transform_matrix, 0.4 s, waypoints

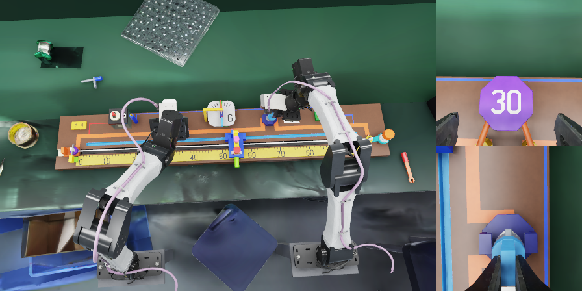R 466 -189 79, 1 41 -91, 100 -1 1, 9. L 454 165 98, 71 1 -71, 0 -100 -1, 69. Camera 81 24 1084, 27 -1 -96, -5 -100 0
right matrix: 0.009 1.000 0.014 0.466 0.912 -0.014 0.410 -0.189 0.410 0.009 -0.912 0.079; gripper: 0.009
left matrix: 0.706 -0.003 0.708 0.454 -0.010 -1.000 0.005 0.165 0.708 -0.011 -0.706 0.098; gripper: 0.069

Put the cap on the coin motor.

right matrix: 0.011 1.000 0.009 0.467 0.957 -0.013 0.289 -0.180 0.289 0.005 -0.957 0.076; gripper: 0.000
left matrix: 0.707 -0.004 0.708 0.454 -0.010 -1.000 0.005 0.165 0.708 -0.010 -0.707 0.098; gripper: 0.068
